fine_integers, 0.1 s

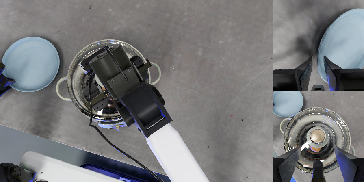R 335 101 230, 29 37 -88, 78 -62 0, 70. L 267 459 21, 38 -18 -91, 81 -41 42, 23. Camera 208 2 799, 20 6 -98, 29 -96 0
33517,10058,23018,-25730,-12438,-6465,6996,26682,45917,2098,23477,14473,3250,2337

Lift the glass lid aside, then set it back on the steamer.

33527,10116,23085,-25674,-12414,-6482,7018,26396,45716,1972,23410,14553,3083,2406
